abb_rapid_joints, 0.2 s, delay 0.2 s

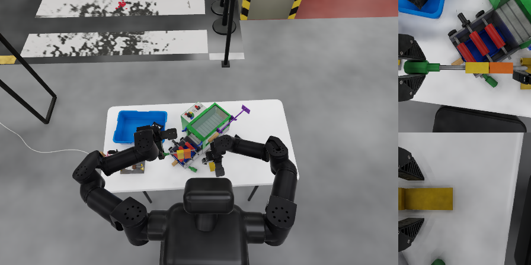R joints -73 -26 104 -81 42 -30 58, 433 -46 16, 17 3 -98, -19 98 0, 62. L joints -70 59 -75 -127 -15 78 -93, 396 229 213, 1 -4 -100, -98 -18 0, 24. Camera -93 15 1377, 47 1 -88, 1 -100 -1
T_ROB_R: MoveAbsJ [-73.3,-25.9,103.9,-80.6,41.5,-30.1,57.8], vmax, fine, tool0;
T_ROB_R: g_MoveTo 61.8;
T_ROB_L: MoveAbsJ [-70.3,58.6,-75.0,-127.1,-15.3,78.3,-92.7], vmax, fine, tool0;
T_ROB_L: g_MoveTo 23.7;

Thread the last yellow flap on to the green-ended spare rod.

T_ROB_R: MoveAbsJ [-73.2,-25.9,103.9,-80.5,41.6,-30.2,57.7], vmax, fine, tool0;
T_ROB_R: g_MoveTo 23.3;
T_ROB_L: g_MoveTo 8.2;
